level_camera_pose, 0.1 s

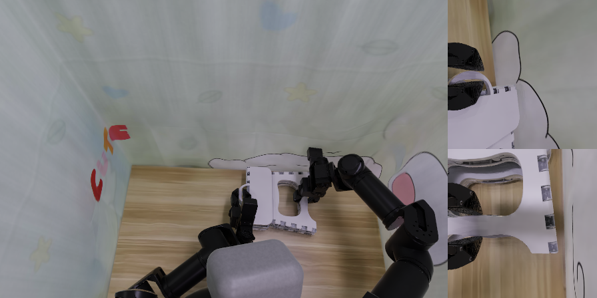R 297 1207 354, -3 100 -6, 100 3 -6, 33. L 53 1162 380, 1 50 87, 99 14 -9, 15. Camera 1276, -1 90 43, 100 1 0
R574802338497600494600503494033 L513790345501550587599514491015

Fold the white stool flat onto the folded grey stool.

R575803338498600493600502494000 L513792345500550586599515491000
